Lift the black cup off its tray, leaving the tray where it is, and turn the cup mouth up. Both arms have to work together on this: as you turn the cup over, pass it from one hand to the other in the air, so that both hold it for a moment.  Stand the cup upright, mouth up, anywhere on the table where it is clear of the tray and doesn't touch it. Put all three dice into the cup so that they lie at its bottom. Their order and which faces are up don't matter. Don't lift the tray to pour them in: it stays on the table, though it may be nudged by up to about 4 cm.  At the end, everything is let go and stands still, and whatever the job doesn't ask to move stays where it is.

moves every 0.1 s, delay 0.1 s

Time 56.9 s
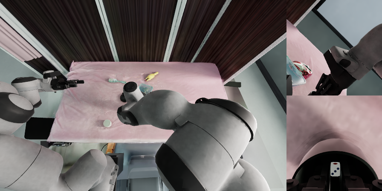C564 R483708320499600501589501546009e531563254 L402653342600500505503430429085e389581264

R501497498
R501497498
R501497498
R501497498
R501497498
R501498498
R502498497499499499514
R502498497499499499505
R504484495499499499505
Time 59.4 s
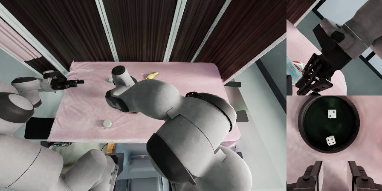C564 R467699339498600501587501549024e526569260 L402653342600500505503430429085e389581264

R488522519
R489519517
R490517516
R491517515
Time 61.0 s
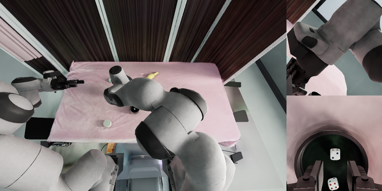C564 R461709347499600501587500550024e519580269 L402653342600500505503430429085e389581264

hold
hold
R501497499
R501497499
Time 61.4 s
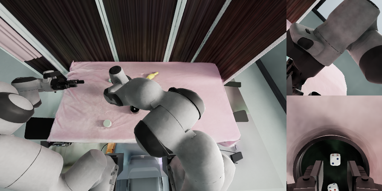C564 R460711348499600501587500550024e518581269 L402653342600500505503430429085e389581264

R501497498
R502497498
R502497498
R502497498
R502498498
R502498498
R502499498
R502499498
R502500498
R502500498
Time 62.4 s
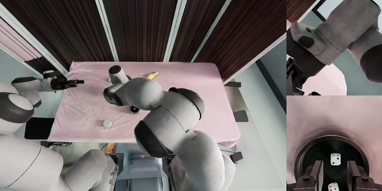C564 R460710348499600501587500550024e518581269 L402653342600500505503430429085e389581264

R502500498
hold
hold
hold
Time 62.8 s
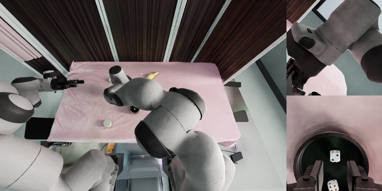C564 R461710347500600500587500550024e519580269 L402653342600500505503430429085e389581264

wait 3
R498506502
R498510503500498500500
R498511503
R498513504
R497516505
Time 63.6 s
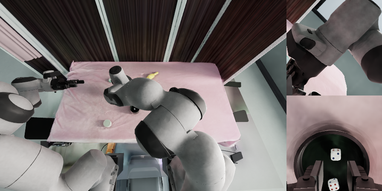C564 R461710346500600500586501550024e519580269 L402653342600500505503430429085e389581264

R497516506
R496517506
R496517507
R496515508
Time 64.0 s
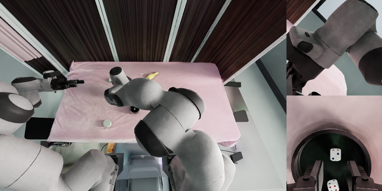C564 R461713346500600499586501551024e518581270 L402653342600500505503430429085e389581264

R496513508
R496511508
R495509508
R495508508
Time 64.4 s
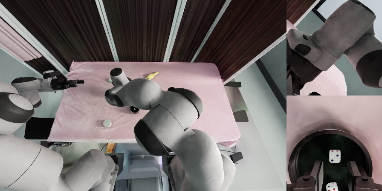C564 R462714346500600499586500551024e518582270 L402653342600500505503430429085e389581264

R495508508
R495508508
R495507508
R496506507
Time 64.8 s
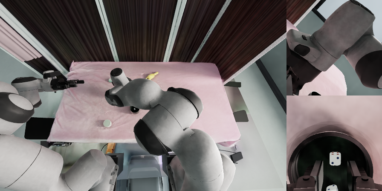C564 R461715346500600500586501551024e518583271 L402653342600500505503430429085e389581264

R497503505
R498501503
hold
R500498499
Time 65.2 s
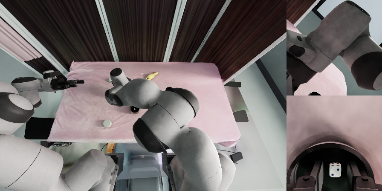C564 R460717348499600500586501551024e517585272 L402653342600500505503430429085e389581264

R501498498
R502498498
R502498498
R502498498
R502498498
R502498498
R502498498
R502498498500500500476
R501498498500500500476
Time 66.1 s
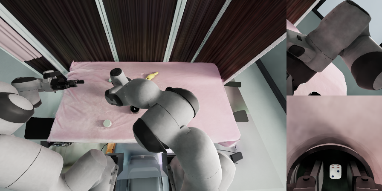C564 R460717348499600500586500551024e517585272 L402653342600500505503430429085e389581264

R501498498500500500476
R501498497500500500491
R502499497500500500491
R502500497500500500491
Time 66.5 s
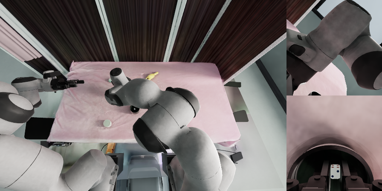C564 R460716348499600501586500551009e517585272 L402653342600500505503430429085e389581264

R501500498
hold
hold
hold
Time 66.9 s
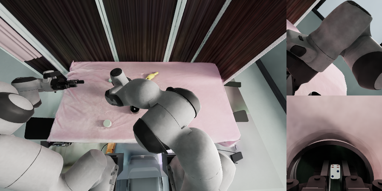C564 R461716348499600500586500551009e517584272 L402653342600500505503430429085e389581264

R502484498
R504468494
R506452492
R508442489499499500491
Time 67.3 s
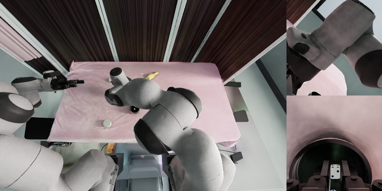C564 R461713348499600501586500552009e519582270 L402653342600500505503430429085e389581264

R515443479
R522448471499499499491
R529467462
R534482456498499499491
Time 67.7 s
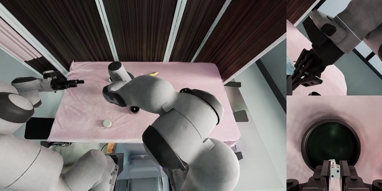C564 R464696344498600502585500553009e525572263 L402653342600500505503430429085e389581264

R531494459
R530499461499499500491
R527500465
R524500468501498501491
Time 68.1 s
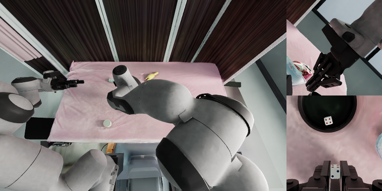C564 R473693332500600500584500554009e532564256 L402653342600500505503430429085e389581264

R521501473
R518502478
R514503484
R511504488
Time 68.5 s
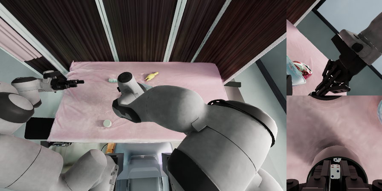C564 R479694323500600500584500555009e536560251 L402653342600500505503430429085e389581264

R509504492
R507503495501499500491
R506502496
R505501496
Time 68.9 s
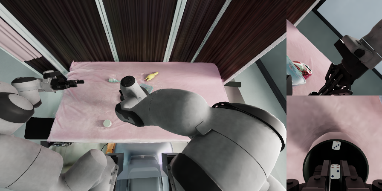C564 R482696320500600500583500555009e538559249 L402653342600500505503430429085e389581264

R505501496
R504500498
R502499500
R500498502
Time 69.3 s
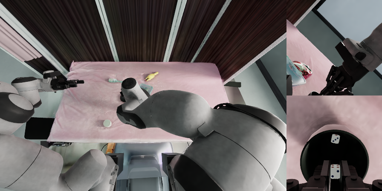C564 R484697318500600500583500556009e538558249 L402653342600500505503430429085e389581264

R499498503
R499499503
R500499503
hold
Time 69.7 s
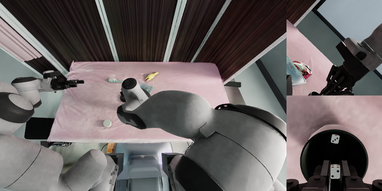C564 R484696318500600501583500556009e539558248 L402653342600500505503430429085e389581264

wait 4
R497509501
R496516501
R496521502
R497526501
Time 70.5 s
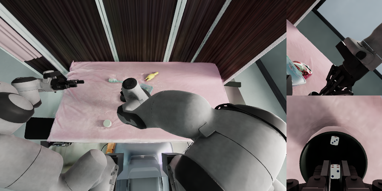C564 R484697318499600501583500556009e538558249 L402653342600500505503430429085e389581264

R498526501
R499524502
R499521502
R498518502
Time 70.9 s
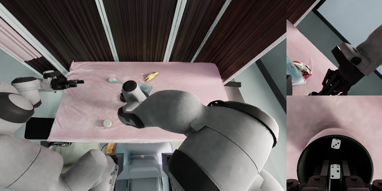C564 R483702318499600501583500556009e536560251 L402653342600500505503430429085e389581264

R498517502
R498517502
R498516503
R498514503
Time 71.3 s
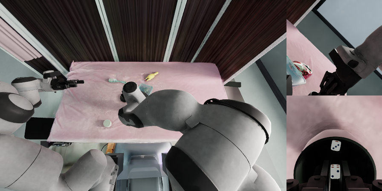C564 R483705318499600502583500556009e535561253 L402653342600500505503430429085e389581264

R498511503
R497509503
R497508503
R497507503
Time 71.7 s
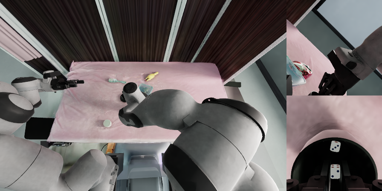C564 R484706318500600501583500556009e534562254 L402653342600500505503430429085e389581264

R497506503
R497504502
R498501502
R498499500
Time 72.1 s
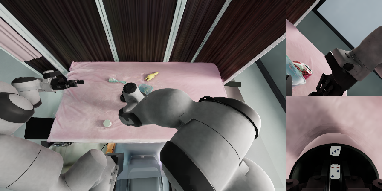C564 R483708319500600501583499556009e533563255 L402653342600500505503430429085e389581264

R499498499
R500498498
R501498498
R501498498
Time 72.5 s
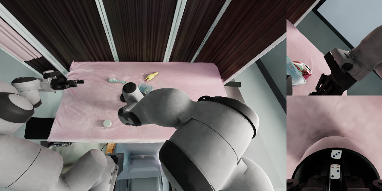C564 R483708319499600501583500555009e533563255 L402653342600500505503430429085e389581264

R501498499
R501498499
R501498499
R501498499
R501498499499499500514
R501497499499499500505
R503483497499499500505
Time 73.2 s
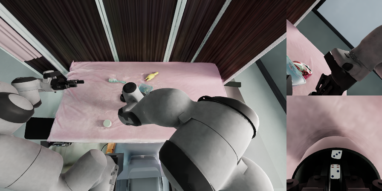C564 R483708319499600501583500555009e533563255 L402653342600500505503430429085e389581264

R504469495
R503454495
R503444496
R498454502
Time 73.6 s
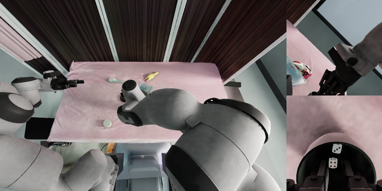C564 R482701319499600500583501556014e536561252 L402653342600500505503430429085e389581264

R494468509
R485486520500499499509
R478499530500498499509
R478507530500498498509
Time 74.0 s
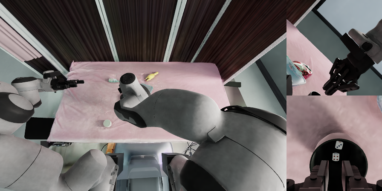C564 R480689321497600501583502556018e540557247 L402653342600500505503430429085e389581264

R475516534499498498500
R473524537499497498500
R473526537499497498500
R475534535499498498500
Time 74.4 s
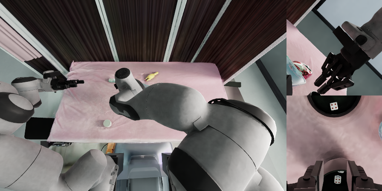C564 R473690329497600501581502558023e535561253 L402653342600500505503430429085e389581264

R478538531499498498500
R482539526499498498500
R484536522
R488526517
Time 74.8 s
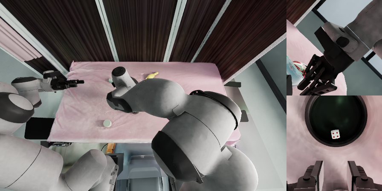C564 R467699336498600500580501559023e529568261 L402653342600500505503430429085e389581264

R490521515
R491518514
R492516513
R493516513
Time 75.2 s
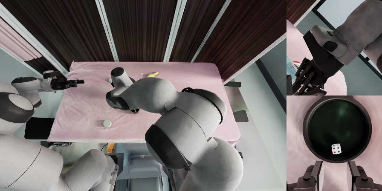C564 R465703338498600500580502560023e526572265 L402653342600500505503430429085e389581264

R493517512
R493517512501498499500
R493517512
R493516512
